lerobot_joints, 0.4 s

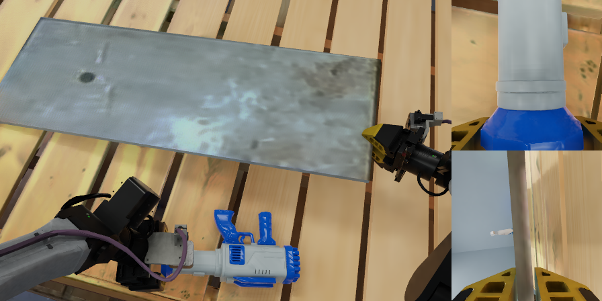R joints -17 133 106 -39 -75 23, 518 -239 147, 38 90 -23, -5 -23 -97, 12. L joints -26 79 34 -23 22 48, 213 81 29, 13 -48 -87, -97 -23 -2, 60. Camera 9 -1 858, 49 2 -87, 23 -97 10
{"right_j1.pos": -16.5, "right_j2.pos": 132.8, "right_j3.pos": 106.0, "right_j4.pos": -38.9, "right_j5.pos": -75.1, "right_j6.pos": 22.7, "right_grip.pos": 12, "left_j1.pos": -25.6, "left_j2.pos": 79.4, "left_j3.pos": 33.6, "left_j4.pos": -23.5, "left_j5.pos": 21.9, "left_j6.pos": 47.7, "left_grip.pos": 64}

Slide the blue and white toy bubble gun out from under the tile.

{"right_j1.pos": -16.5, "right_j2.pos": 132.6, "right_j3.pos": 106.1, "right_j4.pos": -39.5, "right_j5.pos": -77.4, "right_j6.pos": 22.6, "right_grip.pos": 6, "left_j1.pos": -23.6, "left_j2.pos": 78.5, "left_j3.pos": 32.7, "left_j4.pos": -26.6, "left_j5.pos": 26.1, "left_j6.pos": 52.8, "left_grip.pos": 53}
